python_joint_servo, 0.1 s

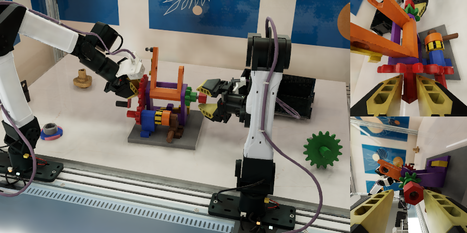R joints 6 106 28 68 -71 73, 306 -107 122, 20 98 -6, 11 -8 -99, 55. L joints -24 83 48 -14 28 62, 301 85 122, 34 -65 -68, -92 -6 -40, 22. Camera -816 -344 756, 82 23 -52, 27 -96 0
right.servo_j([0.107, 1.853, 0.494, 1.187, -1.241, 1.278])
right.gripper.move(0.055)
left.servo_j([-0.423, 1.448, 0.829, -0.247, 0.483, 1.074])
left.gripper.move(0.022)

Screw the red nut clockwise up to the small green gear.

right.servo_j([0.107, 1.871, 0.497, 1.231, -1.232, 1.286])
right.gripper.move(0.056)
left.gripper.move(0.000)
